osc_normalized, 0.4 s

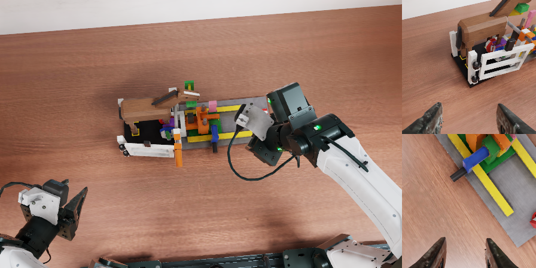R 282 -91 158, 24 36 -90, 82 -57 -1, 30. L 190 306 217, 80 -39 -45, -44 -90 1, 40. Camera 49 61 910, 33 -4 -94, -8 -100 1

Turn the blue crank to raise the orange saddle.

[0.012, 0.102, -0.131, -0.043, -0.014, -0.433, 0.36, 0.000, 0.000, 0.000, 0.000, 0.000, 0.000, 0.16]
